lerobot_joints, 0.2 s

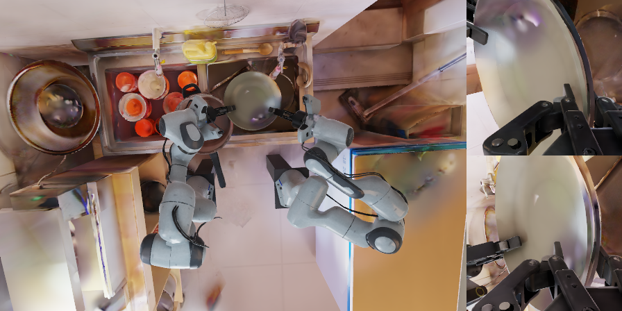R joints 60 -64 -66 -163 -17 153 -146, 415 -139 316, 32 72 -61, -22 -57 -79, 35. L joints -7 -18 -3 -147 -68 127 22, 436 42 295, 13 -75 -64, -14 63 -77, 17. Camera 453 31 1525, -18 1 -98, -7 -100 0
{"right_j1.pos": 59.6, "right_j2.pos": -63.8, "right_j3.pos": -65.8, "right_j4.pos": -163.4, "right_j5.pos": -16.9, "right_j6.pos": 153.1, "right_j7.pos": -146.4, "right_grip.pos": 40, "left_j1.pos": -7.4, "left_j2.pos": -17.8, "left_j3.pos": -3.2, "left_j4.pos": -147.3, "left_j5.pos": -67.9, "left_j6.pos": 127.5, "left_j7.pos": 21.6, "left_grip.pos": 19}

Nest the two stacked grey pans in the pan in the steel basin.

{"right_j1.pos": 57.4, "right_j2.pos": -64.1, "right_j3.pos": -64.7, "right_j4.pos": -163.6, "right_j5.pos": -17.6, "right_j6.pos": 150.6, "right_j7.pos": -146.1, "right_grip.pos": 50, "left_j1.pos": -7.7, "left_j2.pos": -18.8, "left_j3.pos": -3.2, "left_j4.pos": -147.4, "left_j5.pos": -68.2, "left_j6.pos": 126.8, "left_j7.pos": 21.4, "left_grip.pos": 0}
